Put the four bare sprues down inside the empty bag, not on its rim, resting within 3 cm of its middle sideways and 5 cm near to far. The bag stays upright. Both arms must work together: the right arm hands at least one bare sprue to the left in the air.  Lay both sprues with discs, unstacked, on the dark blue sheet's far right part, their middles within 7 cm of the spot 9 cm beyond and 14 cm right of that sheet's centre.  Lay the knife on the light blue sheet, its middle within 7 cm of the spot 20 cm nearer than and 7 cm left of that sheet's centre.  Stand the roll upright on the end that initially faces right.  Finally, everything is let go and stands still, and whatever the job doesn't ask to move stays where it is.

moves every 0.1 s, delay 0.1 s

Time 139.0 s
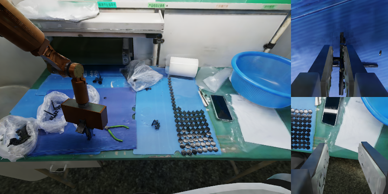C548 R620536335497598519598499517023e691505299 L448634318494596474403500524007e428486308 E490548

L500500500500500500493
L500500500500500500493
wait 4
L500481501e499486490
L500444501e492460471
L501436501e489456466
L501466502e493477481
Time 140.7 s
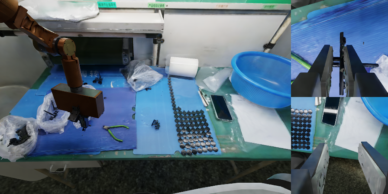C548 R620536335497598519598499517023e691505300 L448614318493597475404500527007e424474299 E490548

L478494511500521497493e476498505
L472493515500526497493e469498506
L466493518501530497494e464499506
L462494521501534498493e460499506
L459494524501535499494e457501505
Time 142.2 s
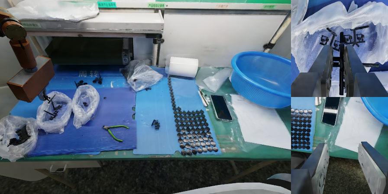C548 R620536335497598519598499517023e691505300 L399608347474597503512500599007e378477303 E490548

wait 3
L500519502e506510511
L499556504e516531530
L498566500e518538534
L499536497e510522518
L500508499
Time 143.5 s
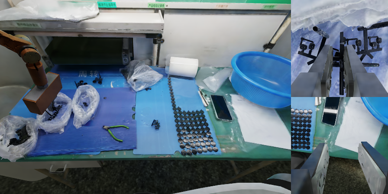C548 R620536335497598519598499517023e691505300 L398627348475597503512500599007e382487312 E490548

L500500500500500500516
L500500500500500500509
hold
hold
hold
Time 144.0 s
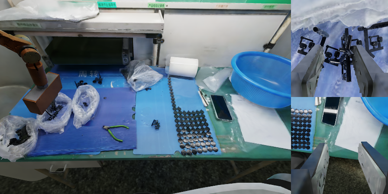C548 R620536335497598519598499517023e691505300 L398627348475597503512500599022e382486311 E490548

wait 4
L500484501e496491493
L500453501e488474478
L501446501e485471474
L501471501e492485486
L501493500
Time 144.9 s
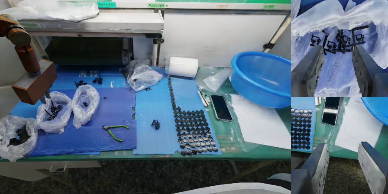C548 R620536335497598519598499517023e691505300 L398612349474597504512499599022e379479305 E490548

hold
hold
hold
R496500503e497496502
R485501512501503499500e490485507
R470505523503505497500e479471515
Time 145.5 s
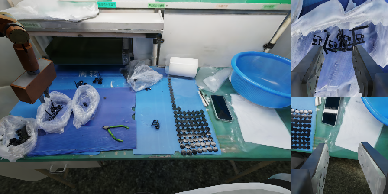C548 R619536336498598519599499516023e689503301 L398611348474597504512500599022e378478304 E490548

R456512532504505496500e466461524
R442522539504505496500e453458534
R428536541503504497500e439460545
R417552537502501498500e427469554
R409569527500497499500e417483561
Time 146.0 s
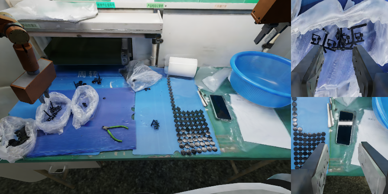C548 R589547354504596526600494507023e667487317 L398611348474597504512500599022e378478304 E490548

R404584513498495501500e410499564
R404595494494493504500e408517562
R409599473491492506500e411532556
R418595455488492507500e418543547
R430585444487492507500e428548537
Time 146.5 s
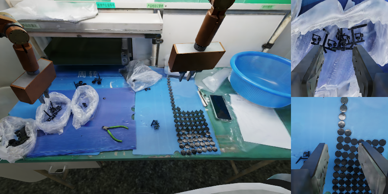C548 R540592354494598518599503517023e624490347 L398611348474597503512500599022e378478304 E490548

R444570442487494507500e441546526
R460550450489496505500e457538516
R478528468493498503500e475524509
R492511487497499501500e491509503
R499502498
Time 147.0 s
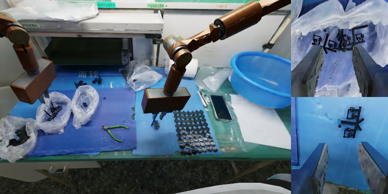C548 R518620331484599499596515523023e599509358 L398611348474597503512500599022e378478304 E490548

hold
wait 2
R497514504502500500500e491507502
R492539510504500498500e476521505
R491544509503500498500e473525505
R496524503e486514502
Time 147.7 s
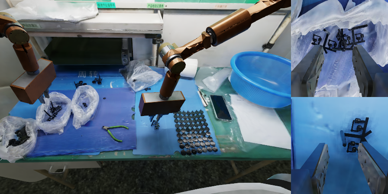C548 R515629334485599503596514523023e594512359 L398611348474597503512500599022e378478304 E490548

R500506500
hold
hold
hold
R499500500500500500478
R500500500500500500478
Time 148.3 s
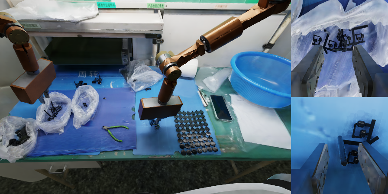C548 R516633334486599503596513523014e591516360 L398611348474597503512500599022e378478304 E490548

hold
hold
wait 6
R499486501e503490498
R499459501e510474493
R499453500e513471492
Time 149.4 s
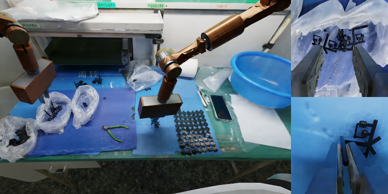C548 R515628334486599503596513523003e592514359 L398611348474597503512500599022e378478304 E490548

R500475500e507485495
R500494501
R501500500
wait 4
R498500503502498500498e498498499
R492499509505493503498e496495498
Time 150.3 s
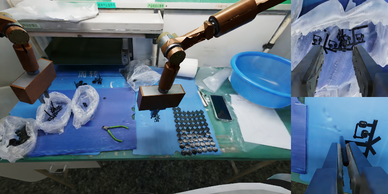C548 R514618335485599504596514524003e595506357 L398611348474597503512500599022e378478304 E490548

R484497517510486506498e495491496
R476495523515478507498e492487494
R470491526520472508498e489483491
R465486527523466508498e488480489
R462480524526461507498e488477487
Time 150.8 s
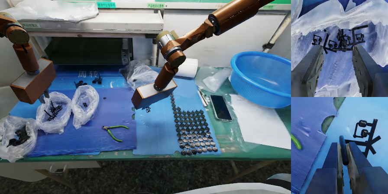C548 R503616345469593520578512561003e591500354 L398611348474597503512500599022e378478304 E490548

R461476519529458506498e487475485
R462474512531454504498e487474483
R466474503531452502498e488474482
R471476496531453500498e488475481
R477479490530454498498e488477481
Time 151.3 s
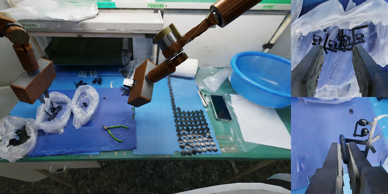C548 R484603352440575529507469595003e585488346 L398611348474597503512500599022e378478304 E490548

R484484485529457496498e489478481
R491489484527461495498e490480482
R497493485523465495498e492483483
R501496488518472495498e494486486
R502498491514479496498e495490490
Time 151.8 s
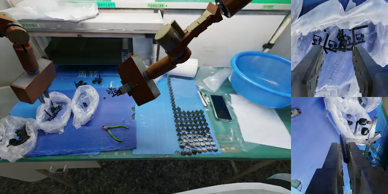C548 R478597345430570515445434551003e580478337 L398611348474597503512500599022e378478304 E490548

R501499494508488498498e497494494
R501500498503496499498e499498498
hold
hold
hold
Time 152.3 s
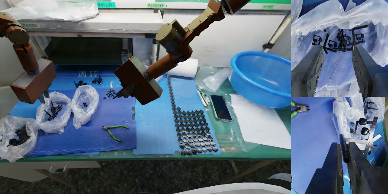C548 R479596342430570511437431535003e579476334 L398611348474597503512500599022e378478304 E490548

hold
L503502500499498499500e500502502
L514504498499492496500e497506504
L528506496498484491500e493511507
L541508493497476487500e490516509
L551506493495470484500e487520511
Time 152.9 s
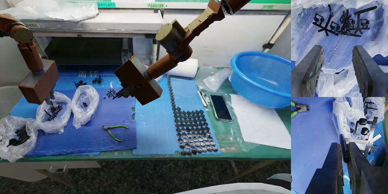C548 R479596342430570511437431535003e579476334 L407613347483599498495501600022e376482306 E490548

L559502493492466482500e485524512
L564495494488463481500e484527512
L566487496485462480500e483528511
L564479499482462480500e482528510
L559472503480464481500e482528508
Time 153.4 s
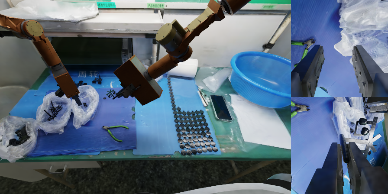C548 R479596342430570511437431535003e579476334 L439609344525595480439531573022e369494311 E490548

L552467507479468483500e484527507
L542466509480472484500e485524505
L532469509482478486500e487520503
L522475508486484490500e491515502
L512484506492491494500e494509501
